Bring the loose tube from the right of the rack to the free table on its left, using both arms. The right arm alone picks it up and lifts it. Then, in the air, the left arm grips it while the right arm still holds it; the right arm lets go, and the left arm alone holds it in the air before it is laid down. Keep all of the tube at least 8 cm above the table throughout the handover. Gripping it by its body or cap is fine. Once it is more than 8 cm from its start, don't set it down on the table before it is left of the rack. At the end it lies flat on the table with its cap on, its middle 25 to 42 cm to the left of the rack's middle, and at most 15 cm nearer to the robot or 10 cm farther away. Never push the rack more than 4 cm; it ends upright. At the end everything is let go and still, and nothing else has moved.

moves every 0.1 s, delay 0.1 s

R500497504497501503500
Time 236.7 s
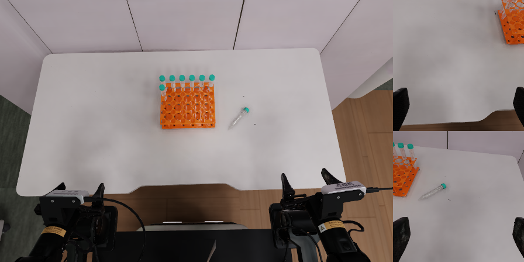C573 R573669270492549587599494512099 L426677263502563578600497499100

R500494508494503506500
R500489517489505510500
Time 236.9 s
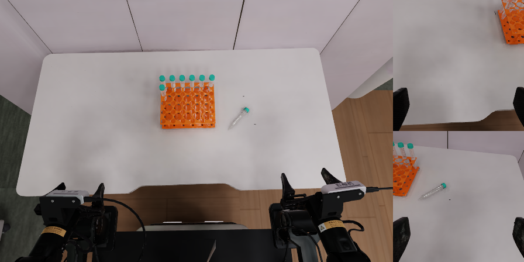C573 R573669271492551586599497511099 L426677263502563578600497499100

R500485523486507512500
R498485534483510514495
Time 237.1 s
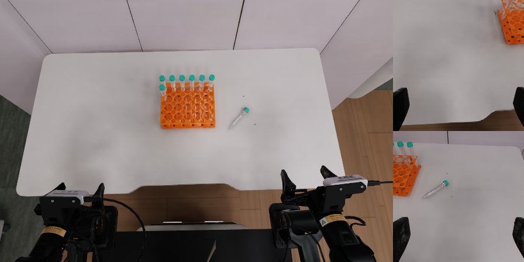C573 R573667274491557581600504508099 L426677263502563578600497499100

R497487542481512514495
R493493550479514514491
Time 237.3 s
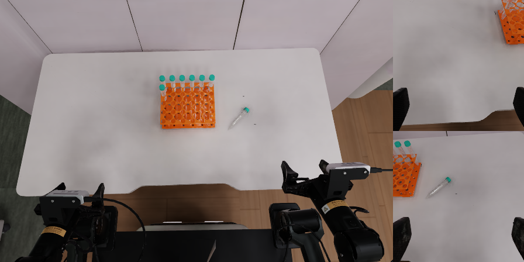C573 R572665280492566574599512501095 L426677263502563578600497499100

R490497556479515514494
R485506561480517512491
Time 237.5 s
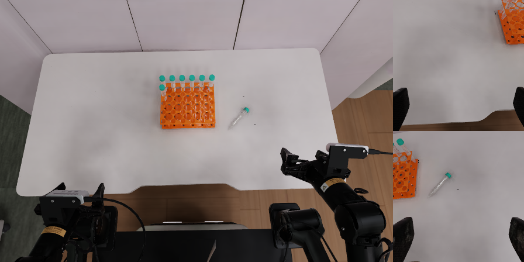C573 R570665288491575565598520491089 L426677263502563578600497499100

R485513565480518509493
R480523564481518506490
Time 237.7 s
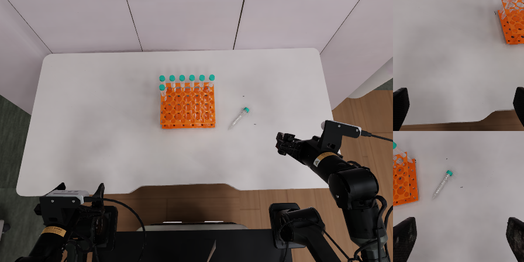C573 R567667297493583555595522479083 L426677263502563578600497499100

R478529562482518505494
R476537557484517503491
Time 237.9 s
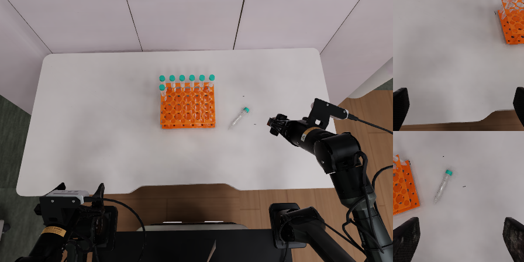C573 R563672308496589545592521466077 L426677263502563578600497499100

R476544553485516501493
R475548547487515500490
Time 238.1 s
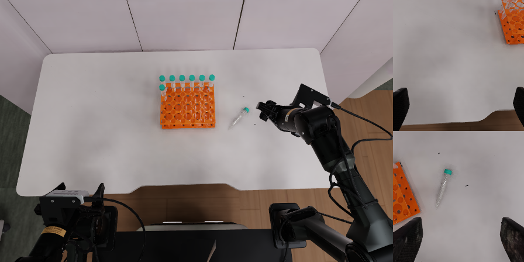C573 R559680316499594535588518456071 L426677263502563578600497499100

R475552544487515499494
R475556538488515498491
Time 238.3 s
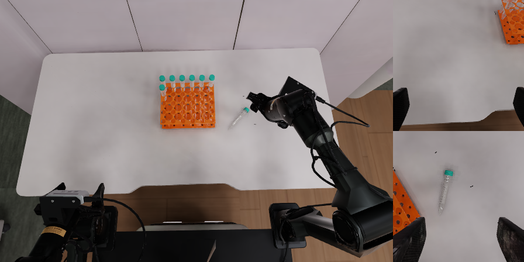C573 R555689322502596527584513447066 L426677263502563578600497499100

R476558533489514496493
R479555526491512496491
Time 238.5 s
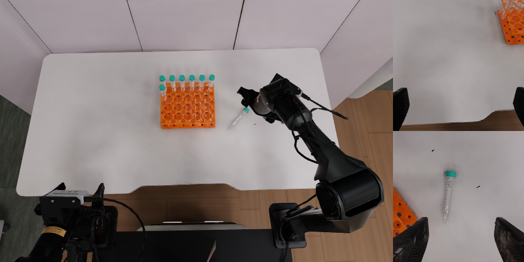C573 R550699328506598519580507440059 L426677263502563578600497499100

R481551521493511496494
R486540515495508496500
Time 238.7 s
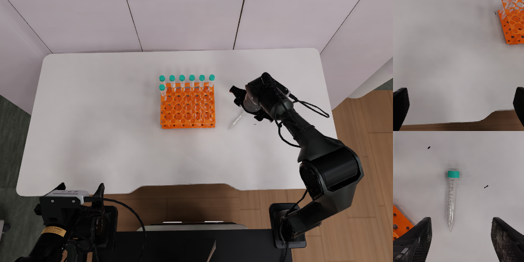C573 R547708331510599514576502435054 L426677263502563578600497499100

R489531511497506497500
R494517507499503498500
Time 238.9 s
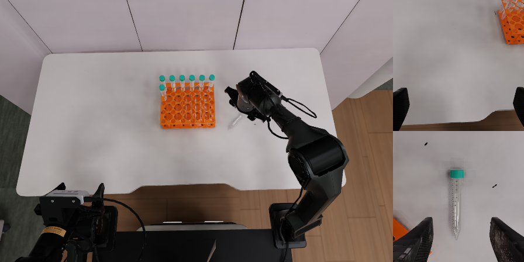C573 R545714332512599510573498432054 L426677263502563578600497499100

R498507505
R500501504
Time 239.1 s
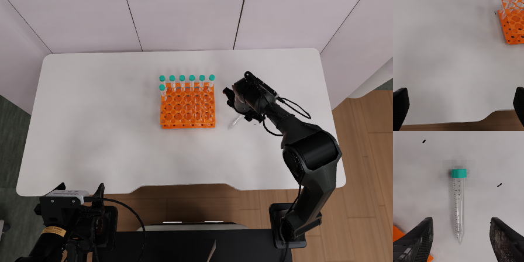C573 R544716332513599510572497431054 L426677263502563578600497499100

R500500504
R500500504
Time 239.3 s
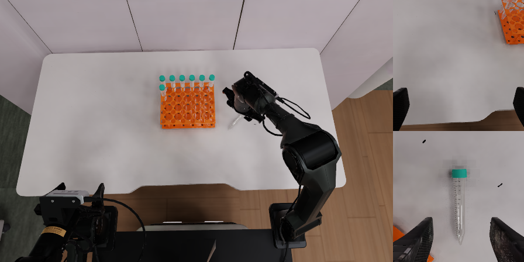C573 R544715332513599510572497431054 L426677263502563578600497499100

R500500503
R500500502
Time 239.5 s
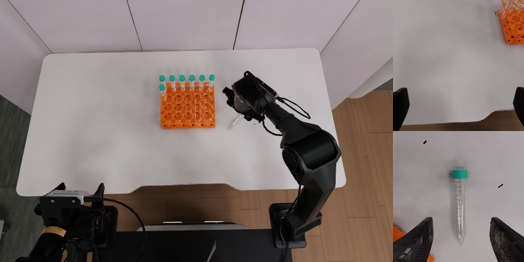C573 R544715333513599510572498431054 L426677263502563578600497499100

hold
hold
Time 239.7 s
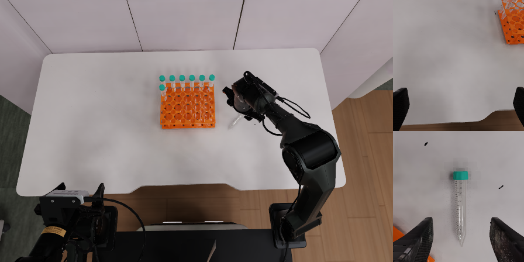C573 R545715333513599511572498431054 L426677263502563578600497499100

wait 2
R494511494497500503495
R489522488493500506495
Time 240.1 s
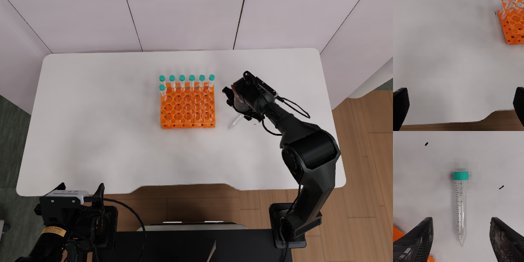C573 R544716333513599511573498431052 L426677263502563578600497499100

R488531486491499508492
R489533485490499509495
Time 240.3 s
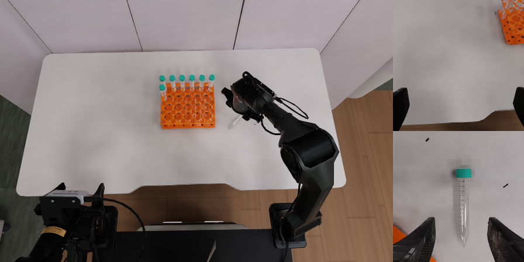C573 R542720332510599507573498432047 L426677263502563578600497499100

R493530487491499508500
R496524490493500507500
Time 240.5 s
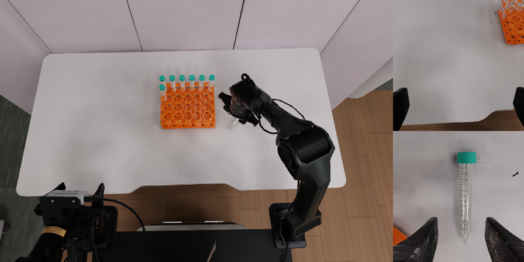C573 R540726330505600502574498433045 L426677263502563578600497499100

R498517492495501505500
R499514493497501503495
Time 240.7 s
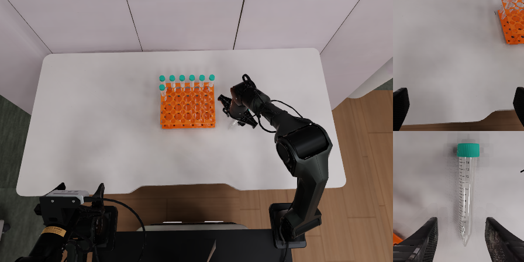C573 R540728329503600500574498433044 L426677263502563578600497499100

R500512494498501502495
R501512495
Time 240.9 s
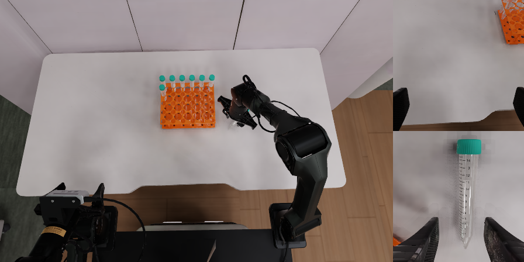C573 R539729329502600500574498433040 L426677263502563578600497499100

R500512495
R501512495
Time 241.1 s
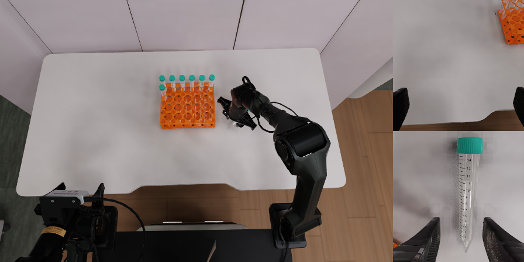C573 R539731329502600500574498433040 L426677263502563578600497499100

R501512495
R501510495
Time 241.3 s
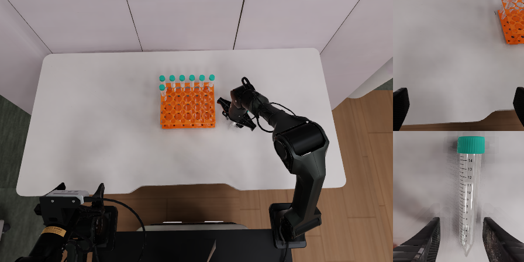C573 R539732329502600500574498433040 L426677263502563578600497499100

R501507495498501500493
R501504495498501500493
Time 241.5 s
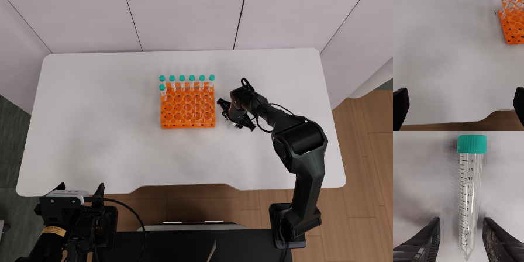C573 R539733329502600500574498433037 L426677263502563578600497499100

R502503495498501501490
R502502495498501501494
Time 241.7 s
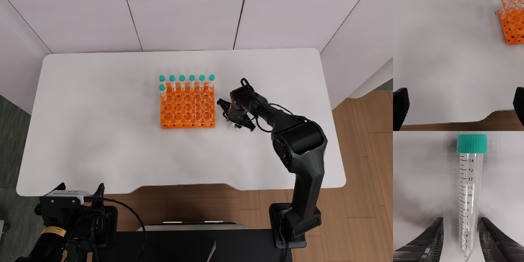C573 R539734329502600500574498433031 L426677263502563578600498499100

R502502496498501501490
R501502496498501500493
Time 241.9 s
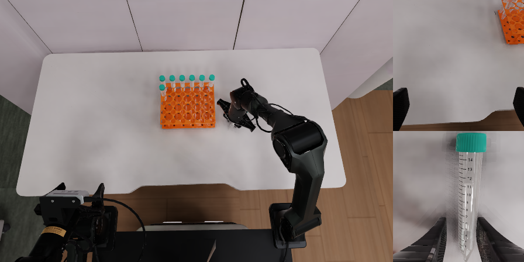C573 R539734328502600499574498433025 L426677263502563578600498499100

R501502497498501500482
R501501497499500500486
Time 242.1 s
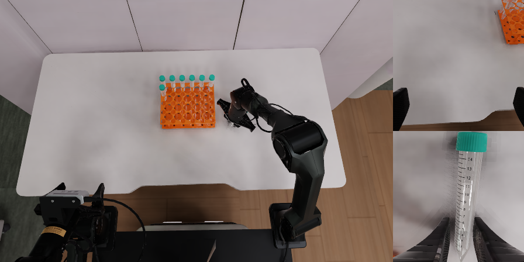C573 R539734328501600499574498432016 L426677263502563578600498499100

R501501498499500500491
R501501498499500500492
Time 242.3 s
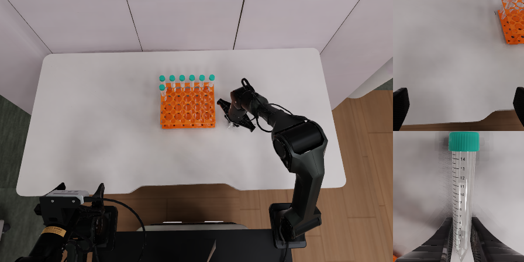C573 R539734328501600499574499432016 L426677263502563578600498499100

R501501498499500500492
R501501498
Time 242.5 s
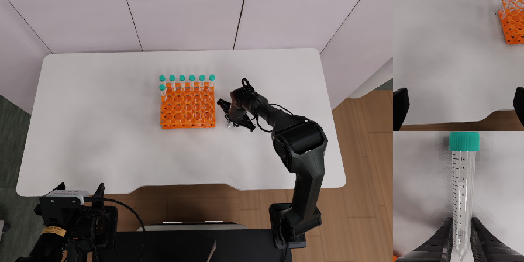C573 R539734328501600499574499432016 L426677263502563578600498499100

R501501498
R501501498
R501501498
R501501498
R501501498
R501501498
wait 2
R499491498 L506498502497503498500
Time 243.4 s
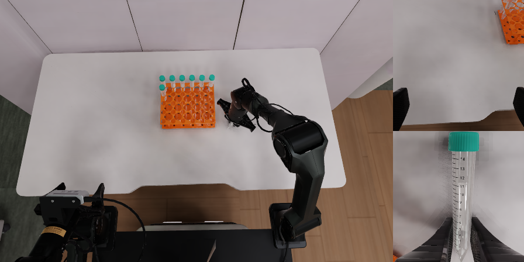C573 R539734328501600499574499433016 L426677263502563578600497499100

R498482497 L513497504494506497500
R494472495502496506490 L524494508489510493500
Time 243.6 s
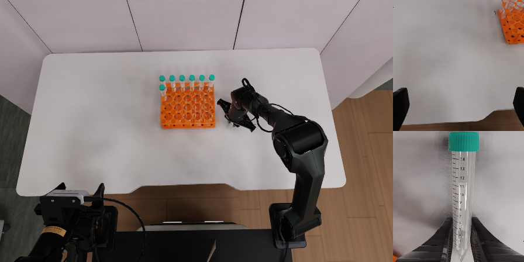C573 R540734327502600497574497433016 L427678263503565576600497498100

R489463498506492512490 L533489512487514490500
R480455502511488519490 L541486516484516487493
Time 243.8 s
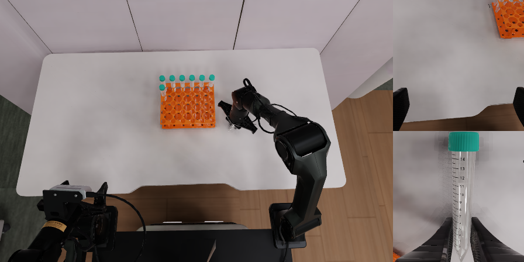C573 R539730324498600495576499435016 L431677264511570570599492492100

R476452504514486523490 L546484520483517485493
R470452503515485524490 L549484525482517483489
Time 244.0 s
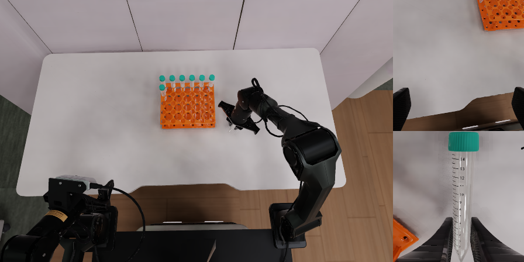C573 R537724322487599498580509440016 L437675267522576561597484485093

R467453502516484525490 L550484528482516481493
R463456501515484524490 L551485533482514480490
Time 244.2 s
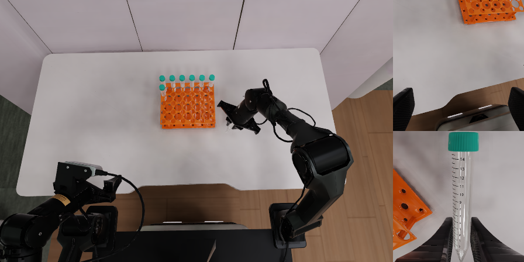C573 R532718320474596500582523448016 L444674271535580549594472479086

R461458500516485524490 L551486536482513479493
R460461499516485524490 L551490541482511478489
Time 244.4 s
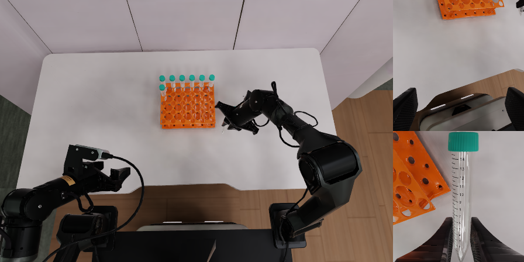C573 R527713318461592501582536456016 L452672277547580537588460476080

R459463498516485525490 L552493544482510478492
R458465498516486525490 L552499549482507477489
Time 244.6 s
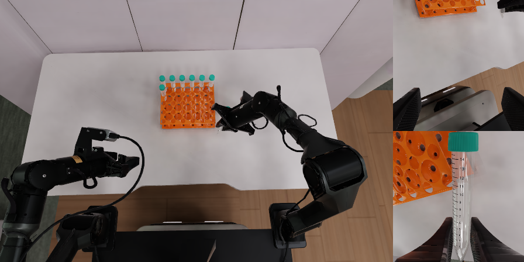C573 R521709315448586502580549465016 L459672284558578525581447476073

R457466497516486524490 L552504553481505477493
R456468496515486524490 L549512555481502477489
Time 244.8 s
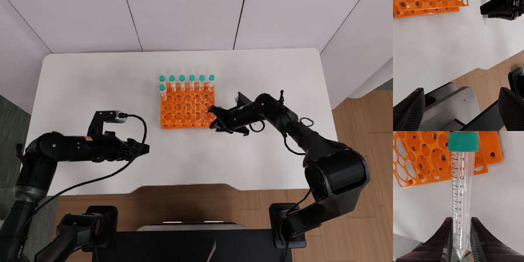C573 R515705314437578502574561473016 L467674292567572514574435481066

R456470496515486523490 L547517555482501478492
R458473493514486522490 L541521550485499481489
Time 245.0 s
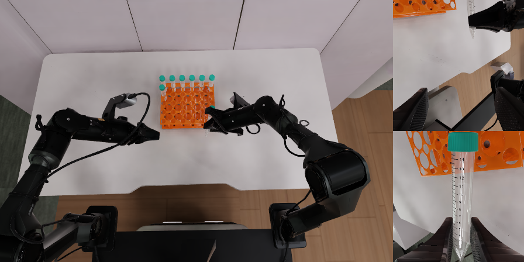C573 R509702313428569502568572482016 L474677301576565506565425489059

R462478492512487519490 L536523544487498483493
R470483494509490515490 L528519533490497487500
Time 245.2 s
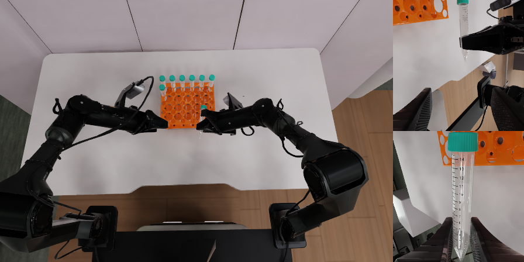C573 R503699310420561500560579490016 L479682309581559502559419496052

R475485497508492512490 L521514526493497490500
R483487499506495508490 L513506516497498494500
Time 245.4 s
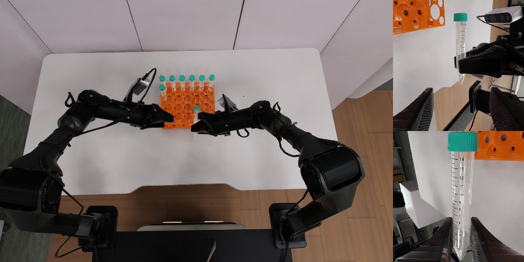C573 R500698309417555498555583495016 L482686313584554501554416502052

R489489501504497505490 L508500509499499496500
R493491502503498503490 L506497504
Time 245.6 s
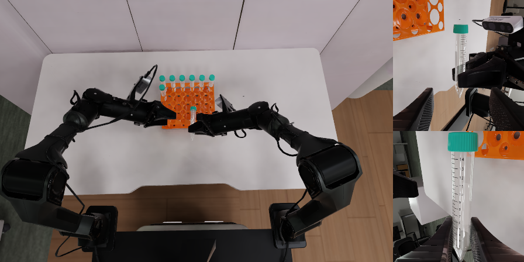C573 R498698309415553498553585497016 L483687315585553501553415503052

R495492502503499502490 L505496503
R495492503503499501490 L505497503
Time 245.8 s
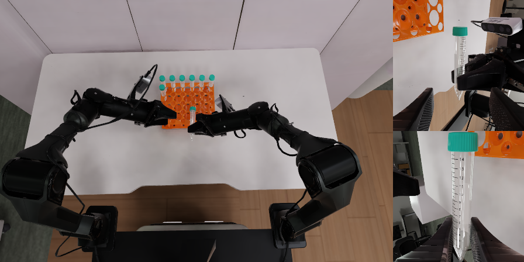C573 R498698309415553497553585496016 L483687315585553501553415503052

R495491503503499501490 L504497503
R495492503503499501490 L503497502
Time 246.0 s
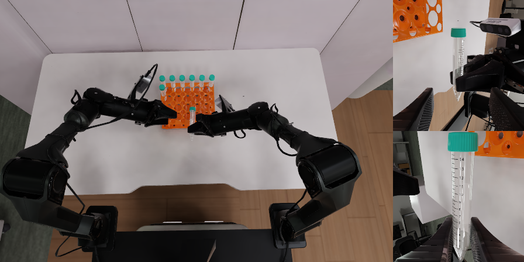C573 R498698308415553497553585497016 L484687315585552501552415503052

R497493503 L502498501
R498495503
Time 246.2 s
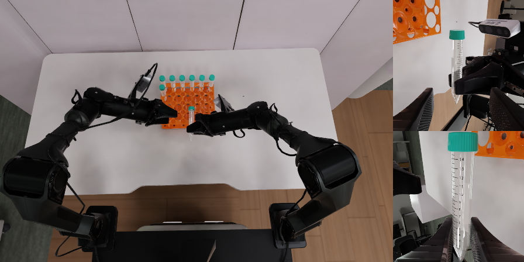C573 R497697309415552497553585498016 L484686316586552502552414503052

R499496502
R500497501
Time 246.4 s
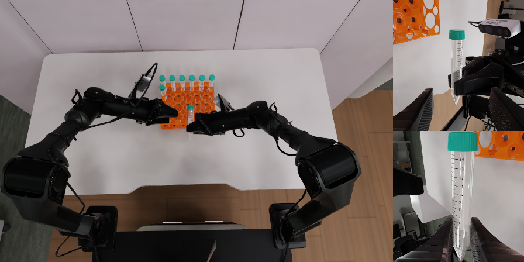C573 R497696309415552498552585499016 L484686316586552502551414503052

hold
hold
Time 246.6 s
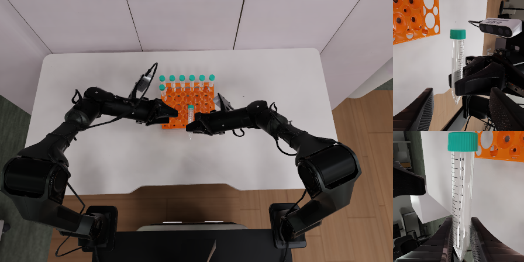C573 R497696309415552498552585499016 L484686316586552502551414503052

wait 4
L510506504501501500500
L520512510502502500500
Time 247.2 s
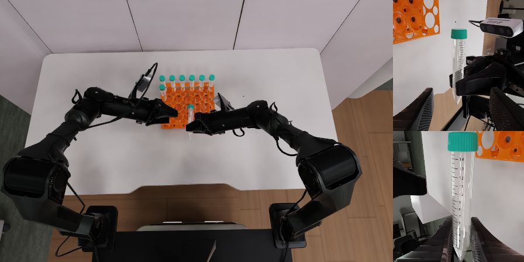C573 R497696309415552498552585499016 L485687316586551501551414502052

L526517512503502500492
L524517512503501500492
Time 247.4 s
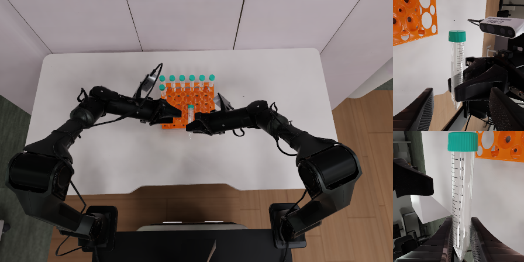C573 R497696309415552498552585499016 L490689317586551499551414500048

L520515510503500501495
L516512508
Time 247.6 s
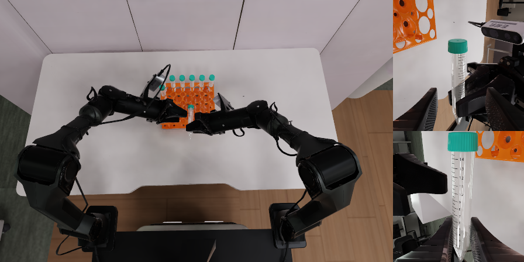C573 R497696309415552498552585499016 L493692318586551498551414499044

L511508507
L509507506
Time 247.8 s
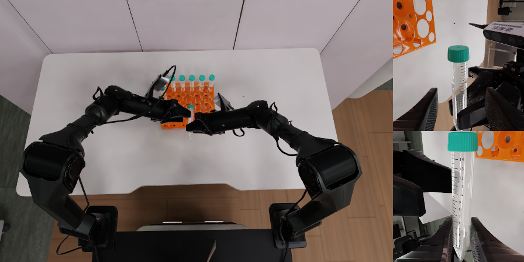C573 R497696309415552498552585499016 L496693319586551498551414498044

L508506505
L507506504
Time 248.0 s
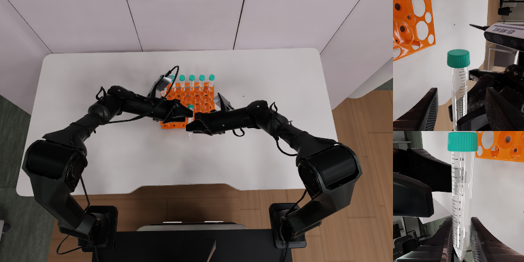C573 R497696309415552498552585499016 L497694319586551498551414498044

L507506504
L507506504
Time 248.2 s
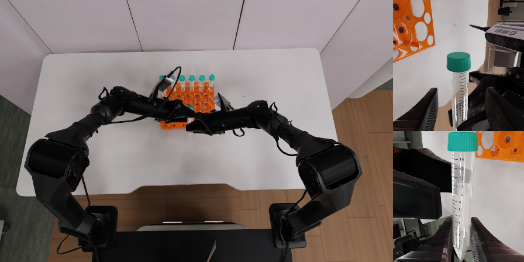C573 R497696309415552498552585499016 L498695319586551498551414498044

L507506504
L505504504
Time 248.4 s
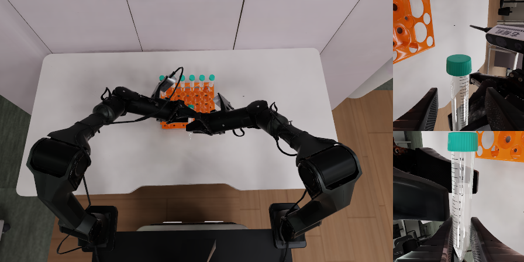C573 R497696309415552498552585499016 L500696319586551498551414498044

L502503504501498501490
L500502504501498500490
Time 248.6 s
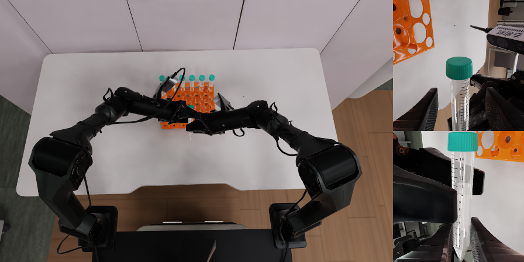C573 R497696309415552498552585499016 L500696320586551499551414498039

L499501504501498501489
L499501504501499501493
